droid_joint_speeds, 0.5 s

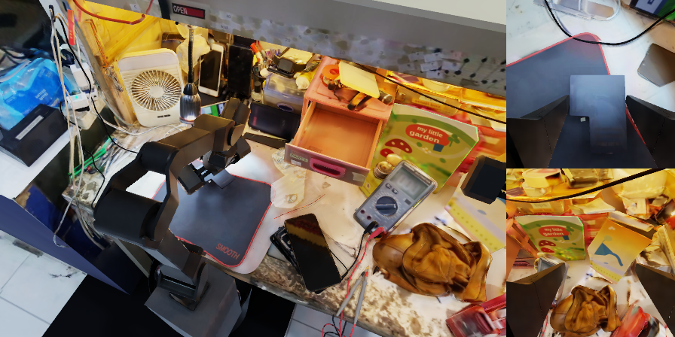R joints 1 68 74 -45 0 -1, 348 -225 280, 77 1 -63, 2 -100 1, 86. L joints 10 83 48 -41 -23 -58, 258 345 53, 14 42 -90, 95 -33 0, 65. Camera -95 4 720, 50 30 -81, 49 -87 -2

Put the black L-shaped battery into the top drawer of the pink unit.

[0.00, 0.00, 0.00, 0.00, 0.00, 0.00, 0.00, -0.58, -0.61, -0.01, -0.36, 0.00, 0.34, 0.32]
